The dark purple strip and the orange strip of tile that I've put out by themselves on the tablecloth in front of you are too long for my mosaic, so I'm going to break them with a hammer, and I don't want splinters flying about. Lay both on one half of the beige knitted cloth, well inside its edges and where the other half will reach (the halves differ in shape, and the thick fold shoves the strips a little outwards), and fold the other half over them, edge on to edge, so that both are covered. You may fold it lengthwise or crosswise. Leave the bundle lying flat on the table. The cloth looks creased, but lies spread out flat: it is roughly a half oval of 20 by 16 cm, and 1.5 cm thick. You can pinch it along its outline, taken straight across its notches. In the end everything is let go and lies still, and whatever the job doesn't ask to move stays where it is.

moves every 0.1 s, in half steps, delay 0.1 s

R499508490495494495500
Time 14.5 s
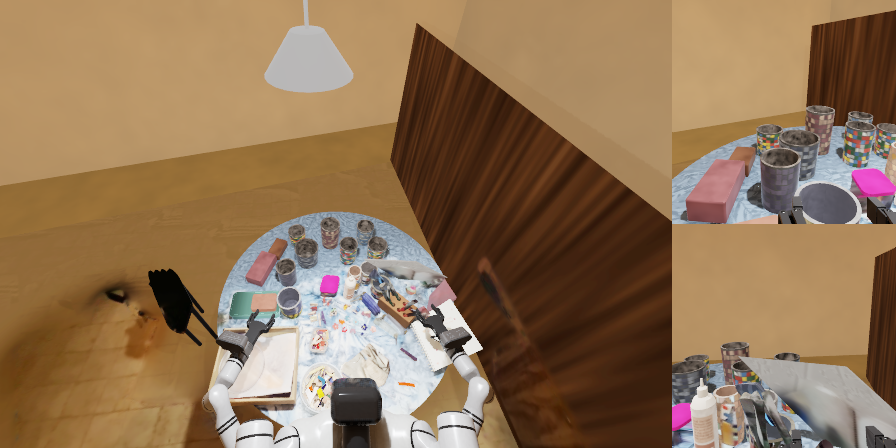C548 R595764375474527593596498528062e588755255 L435766369526528592596498473062e444756252

R497514480493488491500
R497530458484478482500
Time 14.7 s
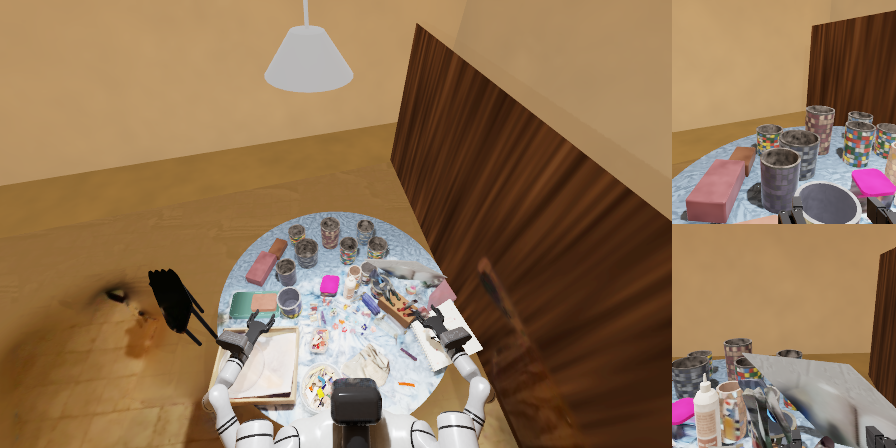C548 R594765373471530591595496532062e591754254 L435766369526528592596498473062e444756252

R496544440476470473500e582462475
R499550432474464469500e586454479
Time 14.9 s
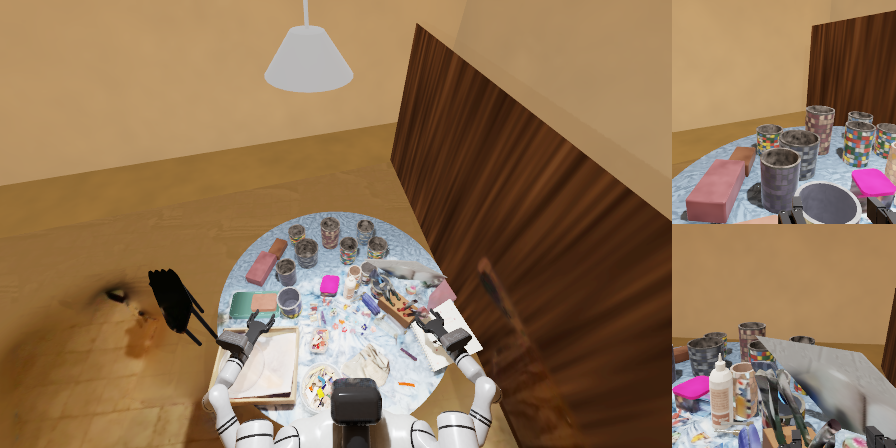C548 R593770367464540584590491543062e598751252 L435766369526528592596498473062e444756252

R501552427472462467500
R499550428472462467495
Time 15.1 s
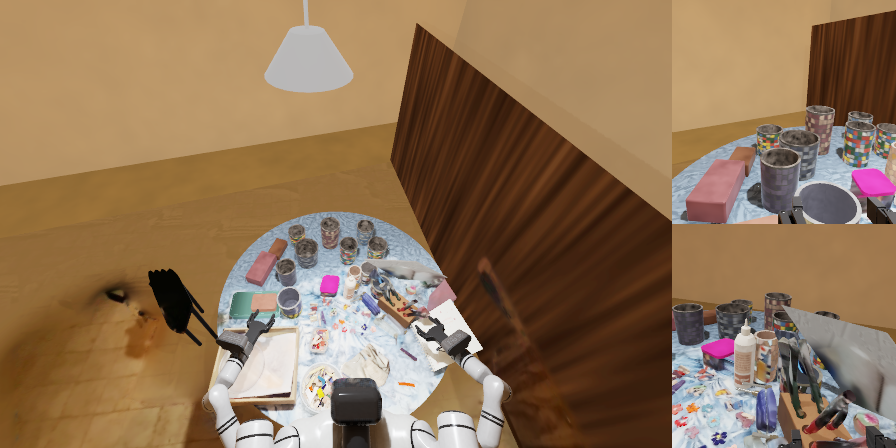C548 R593776359459553574582486556062e606747251 L435766369526528592596498473062e444756252

R495548428474462467495
R497550430474462467495
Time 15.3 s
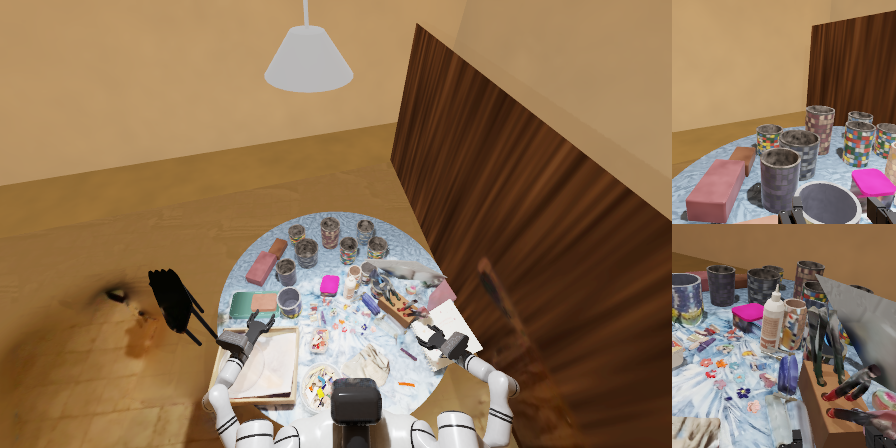C548 R592781352456564562571483568058e612743252 L435766369526528592596498473062e444756252

R497550430474462467500
R499548430474462469500
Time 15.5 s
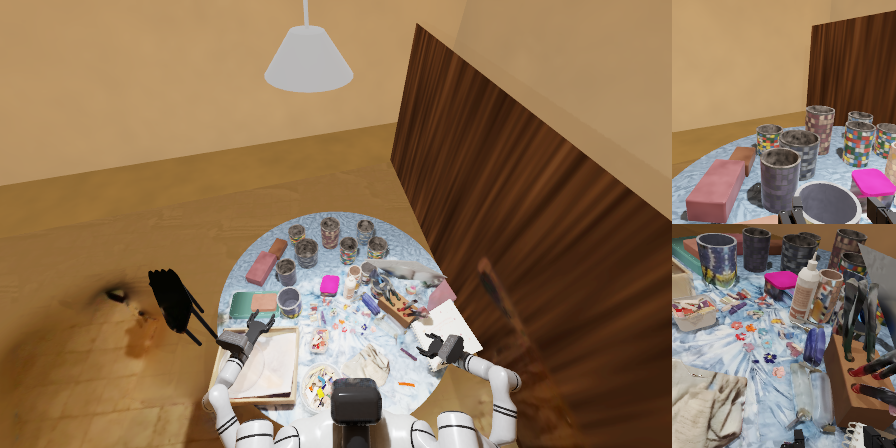C548 R591786344456575549559483579057e616739254 L435766369526528592596498473062e444756252

R499548430474462467500
R501546431474462467500
